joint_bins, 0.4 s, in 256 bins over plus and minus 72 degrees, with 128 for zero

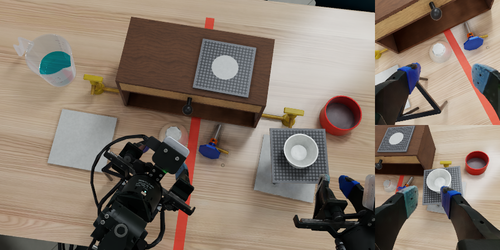R joints -48 25 33 130 53 13 -34, 228 -224 247, 83 22 -51, 13 -97 -21, 25. L joints 25 4 22 115 26 -6 43, 250 35 149, 73 -16 -67, -40 -89 -22, 59. Camera 66 -31 899, 31 5 -95, 16 -99 0

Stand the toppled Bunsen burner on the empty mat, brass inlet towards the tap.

127 129 130 127 128 129 129 71 123 120 135 126 120 138 132 165
